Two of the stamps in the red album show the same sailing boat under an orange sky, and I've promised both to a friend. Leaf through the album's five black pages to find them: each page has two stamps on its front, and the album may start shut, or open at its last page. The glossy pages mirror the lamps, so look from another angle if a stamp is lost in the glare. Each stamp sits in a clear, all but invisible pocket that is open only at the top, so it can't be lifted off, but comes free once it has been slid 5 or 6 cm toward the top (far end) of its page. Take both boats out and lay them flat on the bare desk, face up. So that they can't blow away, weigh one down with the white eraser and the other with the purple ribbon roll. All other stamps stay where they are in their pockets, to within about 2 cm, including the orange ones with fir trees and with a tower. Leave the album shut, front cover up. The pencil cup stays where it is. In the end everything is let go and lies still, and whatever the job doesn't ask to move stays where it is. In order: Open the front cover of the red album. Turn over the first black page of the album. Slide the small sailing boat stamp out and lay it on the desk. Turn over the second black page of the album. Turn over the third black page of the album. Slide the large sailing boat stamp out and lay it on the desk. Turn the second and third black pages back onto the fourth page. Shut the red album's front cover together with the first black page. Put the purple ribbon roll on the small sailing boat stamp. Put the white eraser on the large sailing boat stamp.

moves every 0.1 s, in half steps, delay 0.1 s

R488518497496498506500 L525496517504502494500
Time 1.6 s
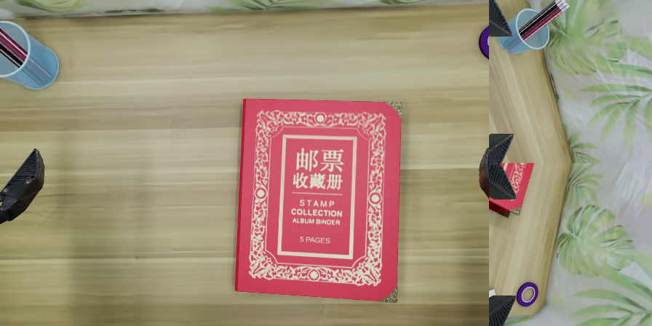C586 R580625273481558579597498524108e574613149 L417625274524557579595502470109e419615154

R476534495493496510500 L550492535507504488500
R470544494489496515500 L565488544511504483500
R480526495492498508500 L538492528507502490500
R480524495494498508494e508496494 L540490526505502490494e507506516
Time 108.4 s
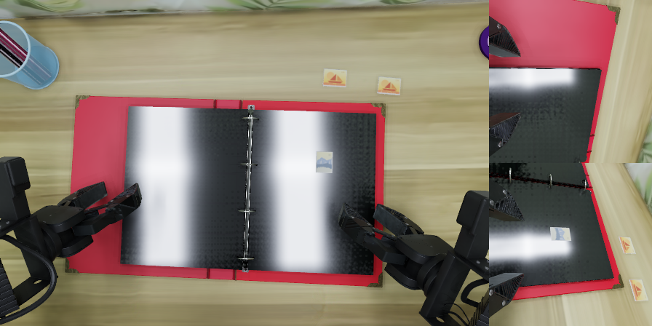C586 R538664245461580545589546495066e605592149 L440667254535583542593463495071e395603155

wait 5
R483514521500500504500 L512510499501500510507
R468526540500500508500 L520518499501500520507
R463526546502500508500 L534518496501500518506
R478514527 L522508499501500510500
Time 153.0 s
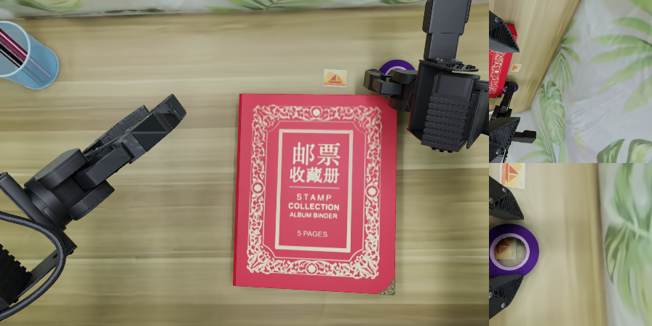C586 R557676302503592540600499494069e587606206 L472614279560545566562421498080e396607166

R486500501
R494498502
R498494504
R498494504
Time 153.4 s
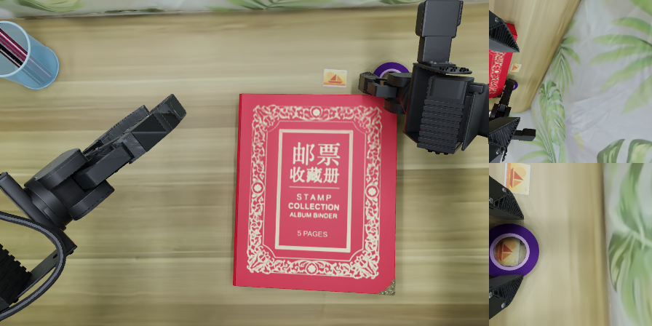C586 R556677302502592540600500496069e586606206 L472614279560545566562421498080e396607166

R498494504
R498494504
R498496504
R498496504
R498498502
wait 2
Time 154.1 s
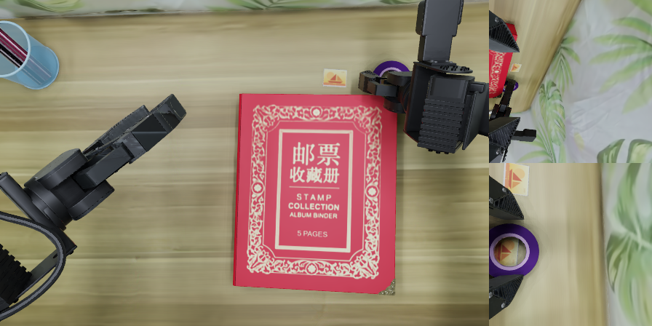C586 R556676302502591540600500496069e586606206 L472614279560545566562421498080e396607166

hold
R500502500
R500506500
R500508500
R500510498
R500510498
R500508498
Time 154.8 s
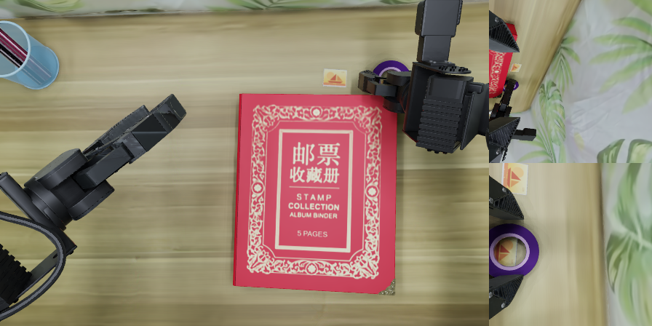C586 R556677302502591541600500496069e586606206 L472614279560545566562421498080e396607166

R500510498
R500510498
R500510496
R500500500
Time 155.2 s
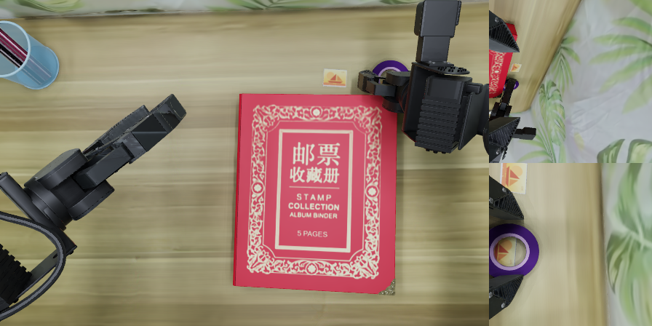C586 R556678303502591541600500496069e586606206 L472614279560545566562421498080e396607166

hold
hold
hold
hold
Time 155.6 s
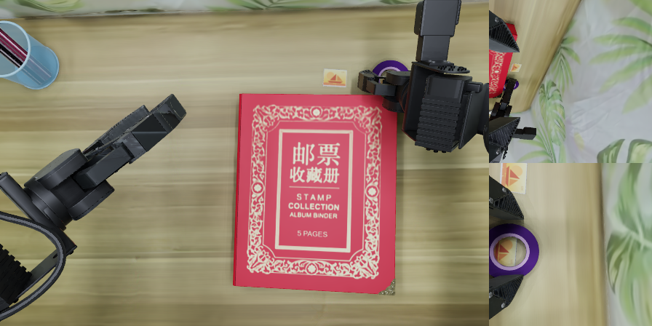C586 R556678303502591541600500496069e586606207 L472614279560545566562421498080e396607166

R500500500502500500516
R500500500502500500516
R500502500500500500513
R502502500500500500506
